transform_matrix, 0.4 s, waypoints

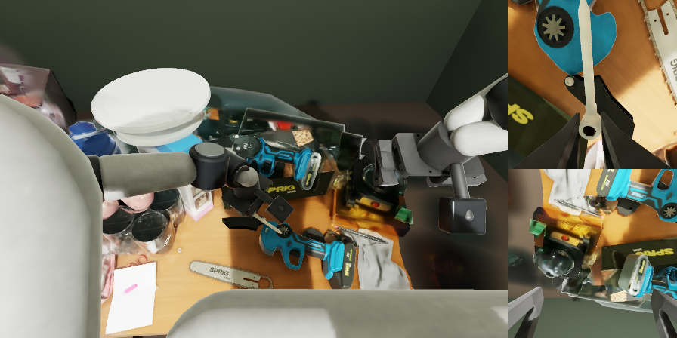R 346 -192 340, 30 -1 -95, 2 100 -1, 89. L 418 66 144, 7 -11 -99, -76 64 -12, 17. Base. Camera 63 61 655, 70 0 -72, 0 -100 0
right matrix: -0.953 0.017 0.302 0.346 0.014 1.000 -0.011 -0.192 -0.302 -0.006 -0.953 0.340; gripper: 0.089
left matrix: -0.649 -0.758 0.068 0.418 -0.760 0.641 -0.111 0.066 0.041 -0.124 -0.991 0.144; gripper: 0.017
base: 0.000 0.000 0.000

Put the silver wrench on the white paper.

left matrix: -0.320 -0.944 0.082 0.341 -0.946 0.314 -0.087 0.184 0.056 -0.106 -0.993 0.143; gripper: 0.000
